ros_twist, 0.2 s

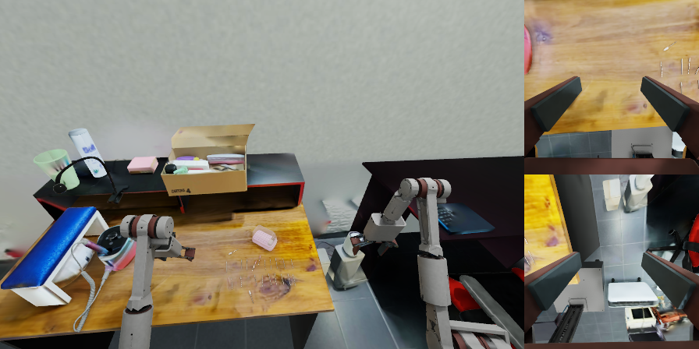R 527 -367 127, 8 0 -100, -2 -100 0, 78. L 511 273 121, 34 0 -94, -1 -100 0, 78. Base. Head 0 37. Camera 109 -3 783, 80 -1 -61, 0 -100 1

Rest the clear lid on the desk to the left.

right_twist: {linear: {x: 0.000, y: 0.000, z: 0.000}, angular: {x: 0.00, y: 0.00, z: 0.00}}
right_gripper: {position: 0.078}
left_twist: {linear: {x: 0.000, y: 0.000, z: 0.000}, angular: {x: 0.00, y: 0.00, z: 0.00}}
left_gripper: {position: 0.078}
cmd_vel: {linear: {x: 0.050, y: -0.006}, angular: {z: 0.00}}
head: {pan: 0.00, tilt: 0.00}
